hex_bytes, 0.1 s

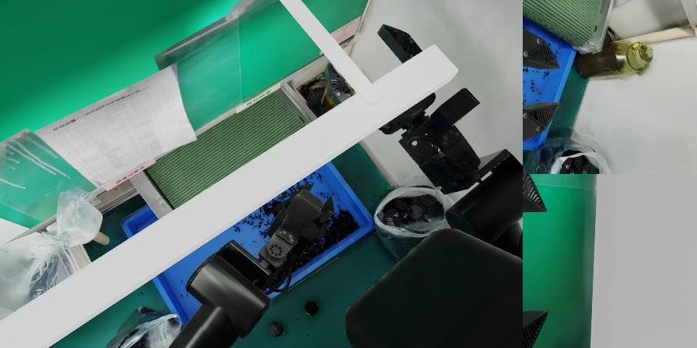R 136 604 412, -60 -14 79, 80 -5 60, 103. L 121 928 244, 45 60 66, 82 1 -58, 40. Camera 1214, 0 95 30, 100 0 0

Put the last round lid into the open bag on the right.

8008008008008008000007DE6E680F91180D74D9A0
